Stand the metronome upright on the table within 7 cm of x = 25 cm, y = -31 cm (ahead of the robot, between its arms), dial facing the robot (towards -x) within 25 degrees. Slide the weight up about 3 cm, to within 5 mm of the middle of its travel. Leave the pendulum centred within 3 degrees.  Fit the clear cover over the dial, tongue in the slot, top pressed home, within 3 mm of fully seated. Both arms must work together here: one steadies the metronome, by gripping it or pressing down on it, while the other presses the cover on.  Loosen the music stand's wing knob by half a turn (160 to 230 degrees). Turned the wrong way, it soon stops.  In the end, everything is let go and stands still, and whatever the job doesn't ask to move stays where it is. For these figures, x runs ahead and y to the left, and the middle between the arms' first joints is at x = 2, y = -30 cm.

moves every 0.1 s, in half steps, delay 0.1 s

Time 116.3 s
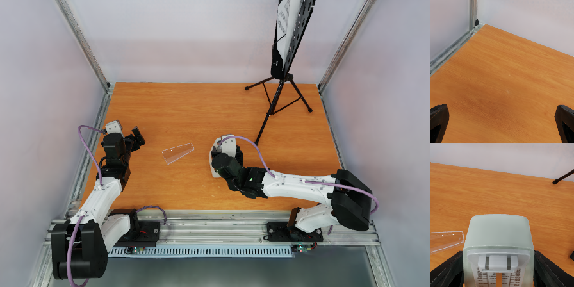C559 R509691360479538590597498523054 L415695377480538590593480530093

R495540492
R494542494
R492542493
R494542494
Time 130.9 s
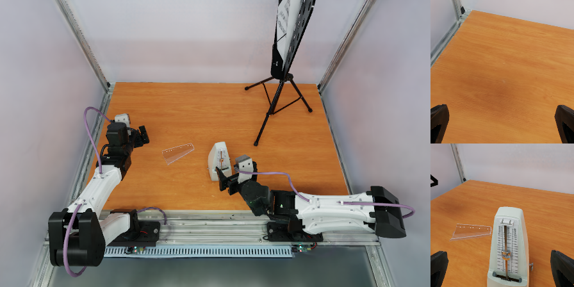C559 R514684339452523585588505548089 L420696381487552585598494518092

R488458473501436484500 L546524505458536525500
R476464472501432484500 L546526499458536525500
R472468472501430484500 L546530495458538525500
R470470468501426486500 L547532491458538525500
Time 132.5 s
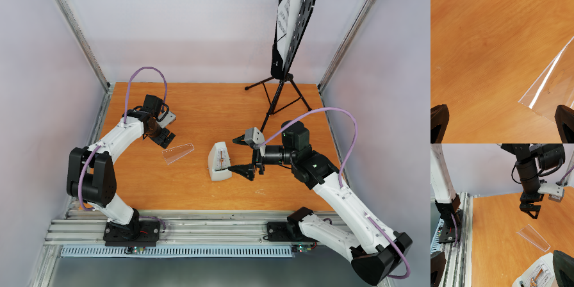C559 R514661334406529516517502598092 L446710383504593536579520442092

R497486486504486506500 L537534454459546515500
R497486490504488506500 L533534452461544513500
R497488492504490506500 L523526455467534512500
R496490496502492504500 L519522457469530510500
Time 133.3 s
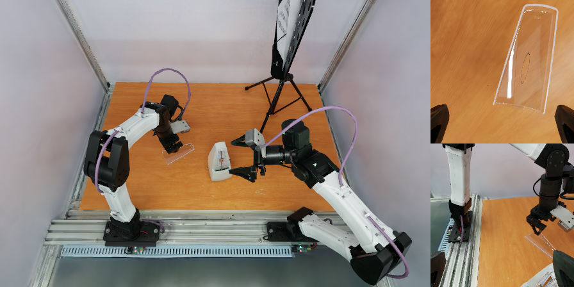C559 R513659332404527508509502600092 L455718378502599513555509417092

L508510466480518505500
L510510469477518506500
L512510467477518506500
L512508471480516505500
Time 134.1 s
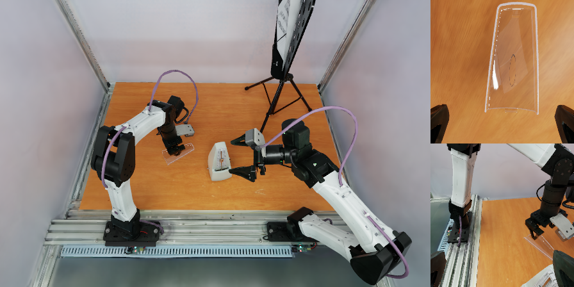C559 R513659332404526509509501600092 L458721376500600505545504411092

L500500476488504503500
L500500478488504501500
L499502484492502501500
L499502488
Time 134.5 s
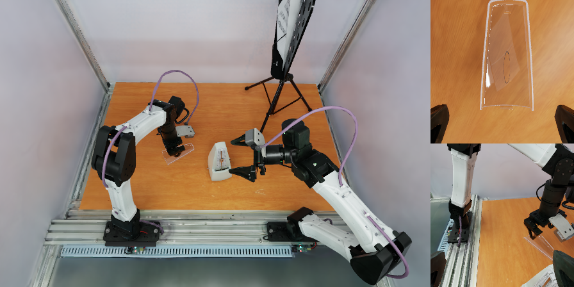C559 R513659332404526509509501600092 L458720374500600502544502410092

L498500494
L500500498
hold
hold
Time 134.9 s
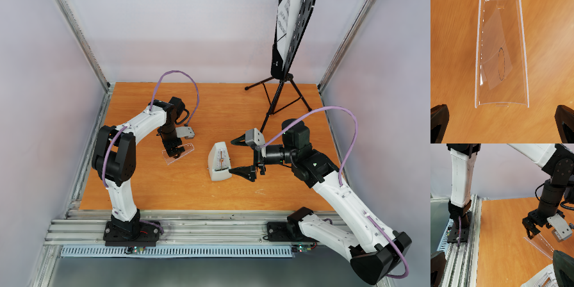C559 R513659332404526509510501600092 L458720373499600499544500410092

hold
L500510502500498500500
L500520504500494500500
L500518504
L500516502
L498526502
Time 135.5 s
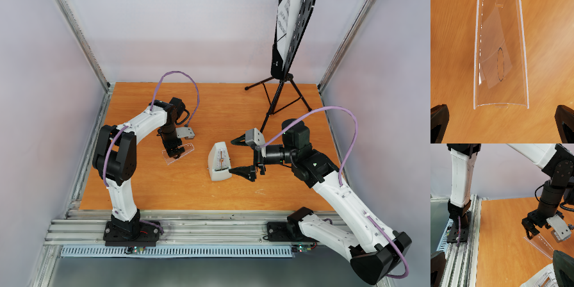C559 R513659332404527509510501600092 L457721373499600498544499410092

L498540502
L498552500
L498554500
L500546504
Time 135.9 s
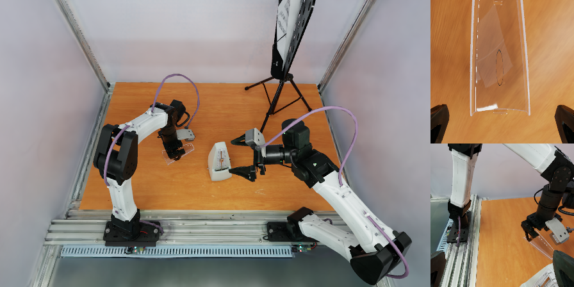C559 R513659332404527509510501600092 L457725372498600497544498410092

L500536506504496498500
L500532506504496498500
L500530504
L500530502
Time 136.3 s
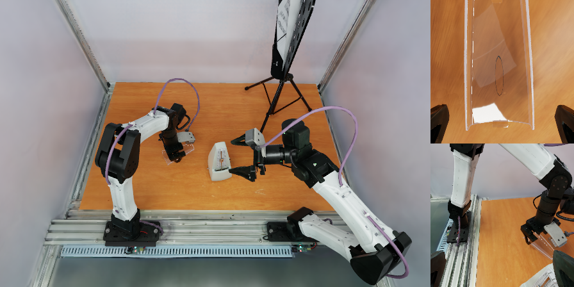C559 R513659332404527509510501600092 L457730372499600498544499410092

L498530502
L498528500
L498522500
L498518500
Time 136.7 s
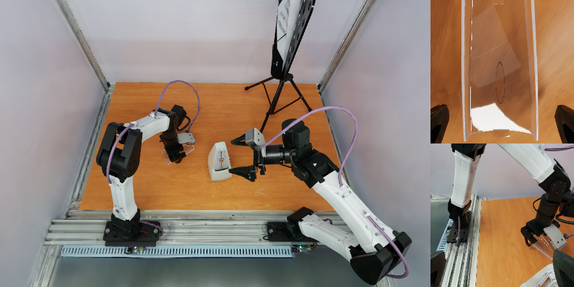C559 R513659332404527509510501600092 L458732373499600498544499410092

L496514498
L496514498
L496514496
L496512498
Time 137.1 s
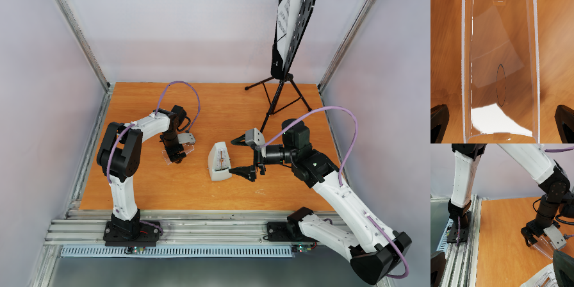C559 R513659332404527509510501600092 L458733373499600499544499410092

L496510498
L498506500
hold
hold
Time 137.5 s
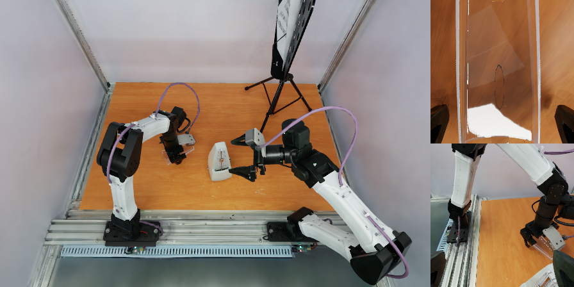C559 R513659332404527509510501600092 L457734372499600499545499411092

hold
hold
hold
L500500500500500500495
L500500500500500500495
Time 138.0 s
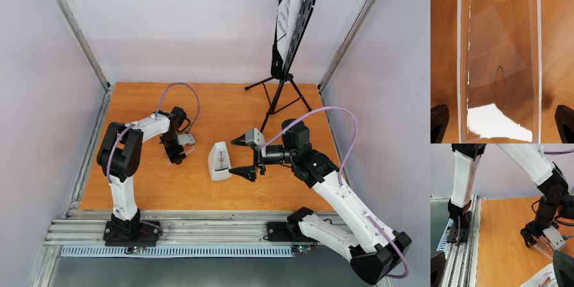C559 R513659332404527509510501600092 L458734373499600499546500411092

L500500500500500500495
L500500500500500500495
L500500500500500500495
L500500500500500500495
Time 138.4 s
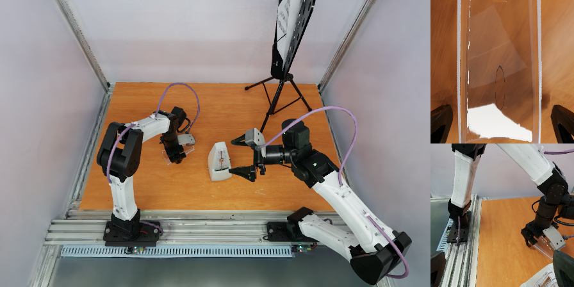C559 R513659332404527509510501600092 L458734373499600499546500411085

L500500500500500500495
L500500500500500500495
L500500500500500500495
hold
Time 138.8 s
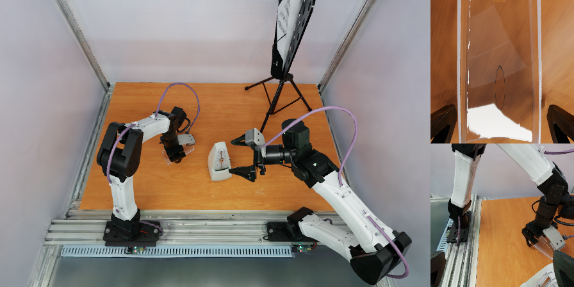C559 R513659332404527509510501600092 L458734373499600499546500411078

hold
hold
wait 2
L500500500500500500495
L500500500500500500495
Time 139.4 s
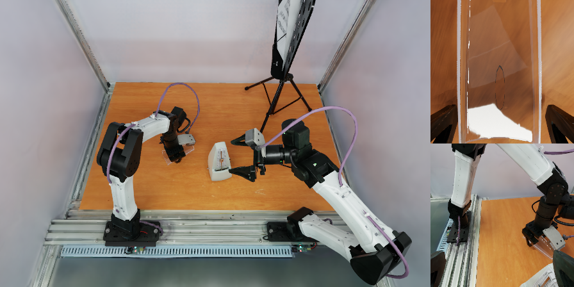C559 R513659332404527509510501600092 L458734373499600499546500411075

L500500500500500500495
L500500500500500500495
L500500500500500500495
hold
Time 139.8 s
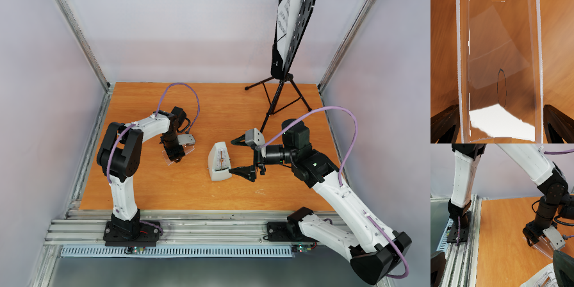C559 R513659332404527509510501600092 L458734373499600499546500411070

L500500500500500500508
hold
hold
hold
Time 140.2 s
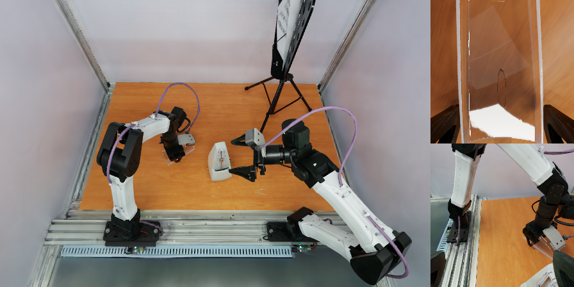C559 R513659332404527509510501600092 L458734373499600499546500411070

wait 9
L500478500
L500458500
L500430500
L502404504
L502390506
L500388502
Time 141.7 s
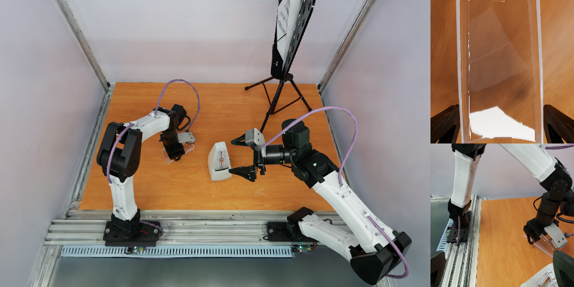C559 R513659332404527509510501600092 L458730373498600498546499411070

L498412496
L497438492
L497460492
L498466496
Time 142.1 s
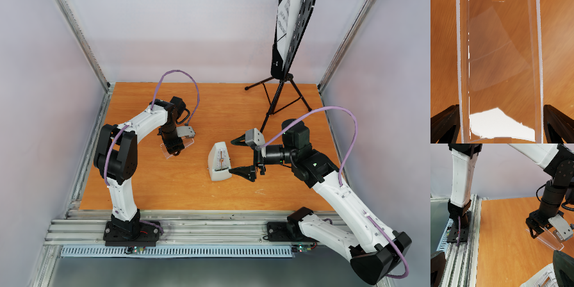C559 R513659332404527509510501600092 L458721373499600498546499411070

L500466500
L502468504506500498500
L502474504506500498500
L502484504
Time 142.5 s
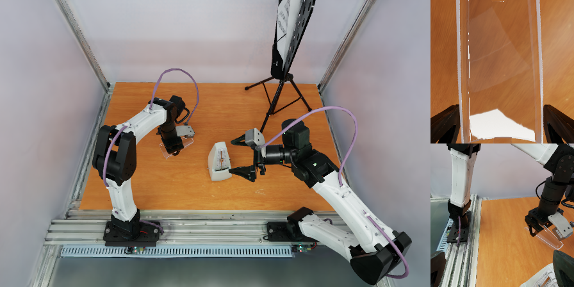C559 R513659332404527509510501600092 L458718373499600499546499411070

L500498502
L498506500
L498506500
L500506500
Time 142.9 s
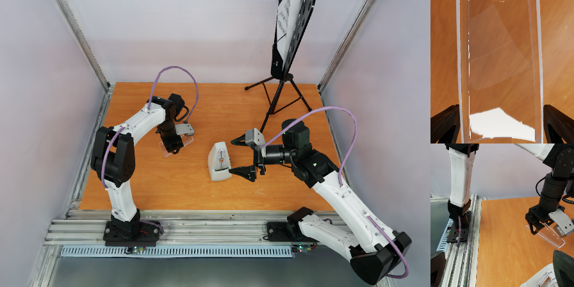C559 R513659332404527509510501600092 L458716373499600500546500411070

L500506500
L500506500
L498506500
L500506500
L500506500
L500506500
L512500503503500492500
L526494506507498482500
L545486509514494469500
L563476512521492457500
L577462515526492448500
L587452522530492442500
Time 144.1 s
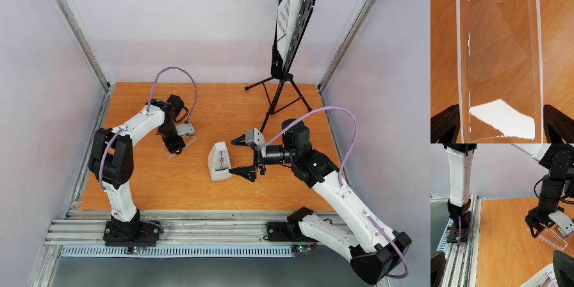C559 R513659332404527509510501600092 L462716373509600503549499413070

L593448520530494440500
L595448519528496440500
L595442515528500438500
L593436512529502436500
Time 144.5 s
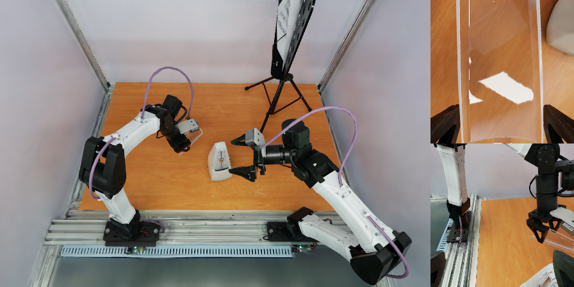C559 R513659332404527509510501600092 L471711374531594516552497415070

L590428506529504434500
L590418502529508434500
L586412496529512432500
L585406490529514432500
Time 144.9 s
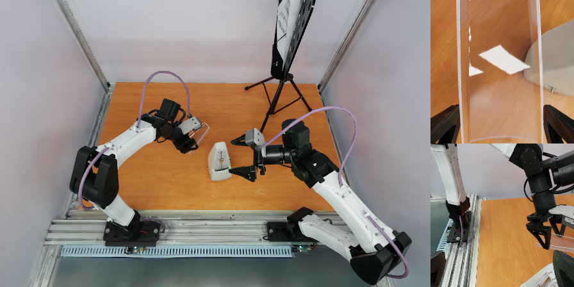C559 R513659332404527509510501600092 L481706373553581525551492415070

L578406479527518434500
L574402471527522434500
L569400461529526434500
L561400452529530436500
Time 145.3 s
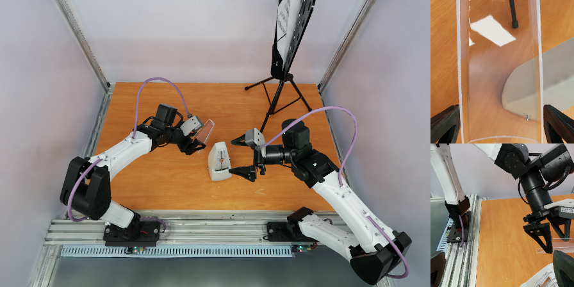C559 R513659332404527509510501600092 L489697369573562528545486412070

L552400439528534438500
L547398431530536438500
L538404420532540440500
L530410410532542444500
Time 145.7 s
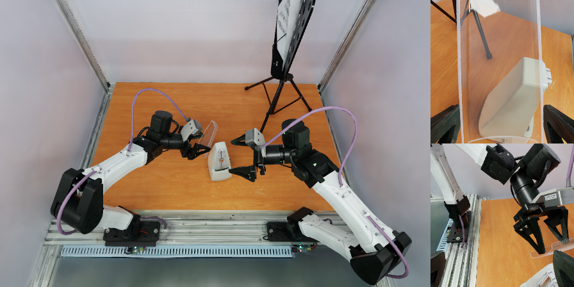C559 R513659332404527509510501600092 L494689361589540523531484406070

L523424433527534456500
L515428427527536460500
L507434422529536462500
L503448424524534468500
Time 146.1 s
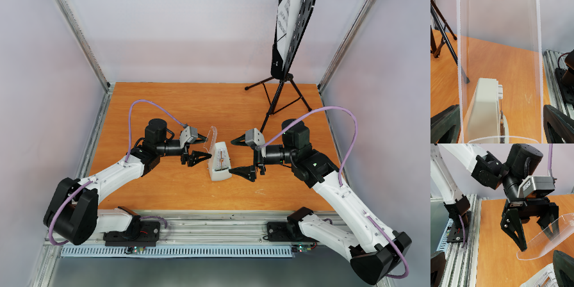C559 R513659332404527509510501600092 L497682351597521513516487402070

L503450424524534470500
L503452432524530474500
L502460436522528475500
L500464442519524479500
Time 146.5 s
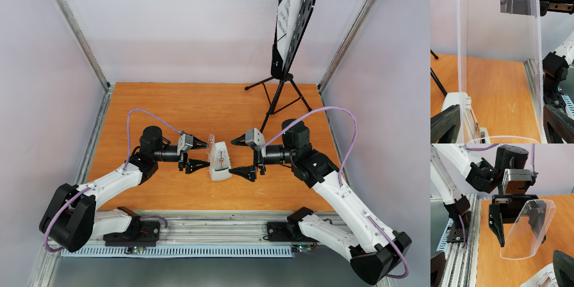C559 R513659332404527509510501600092 L497678342600509501502492400070

L501470458517518483500
L506474468515514487500
L514480475513510489500
L517484479511508491500
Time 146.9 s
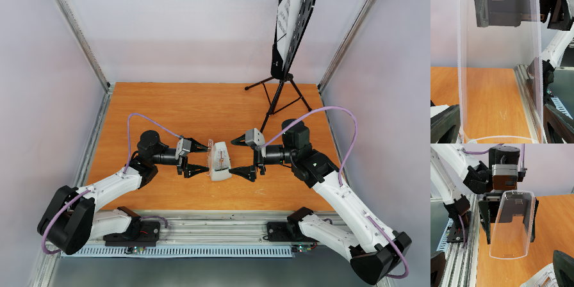C559 R513659332404527509510501600092 L497675337600503494494497400070

L519490483511506493500
L519494489508504495500
L519496493506502494500
L516496497506500494500
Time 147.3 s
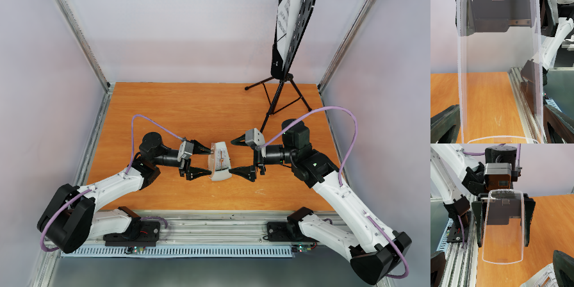C559 R513659332404527509510501600092 L500674333599501489489499401070

L510494503506498494500
L506494504506496494500
L504494504506496494500
L504494504506496496500
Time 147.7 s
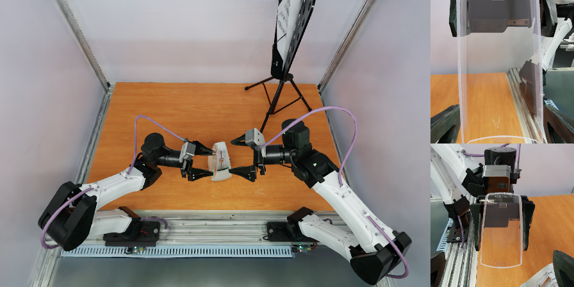C559 R513659332404527509510501600092 L501674333599501489489499401070

L504496502506498496500
hold
hold
hold
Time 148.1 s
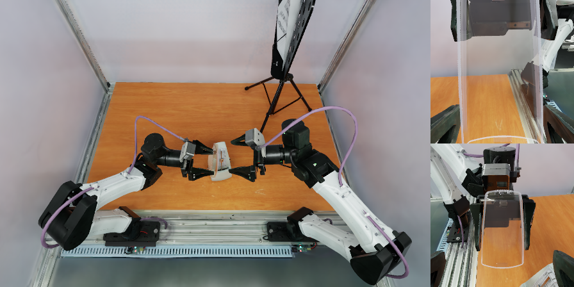C559 R513659332404527509510501600092 L501673333599500489489501401070

hold
hold
hold
R486504503502500502495
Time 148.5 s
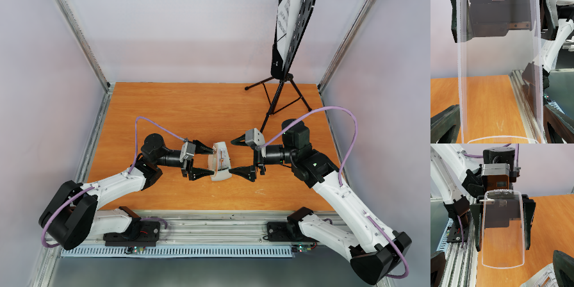C559 R513659332404527509510501600092 L502673333599499490490502401070

R471506508502500506495
R461508511502500506492
R455504515503500508494
R467494516506502506500
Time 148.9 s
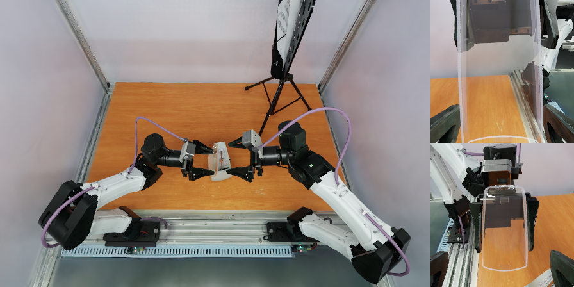C559 R511661332404526508509503600085 L502673333599499490490502401070

R471492514506504506494
R475490512506504504495
R471490508506502506500
R477494508504502504500
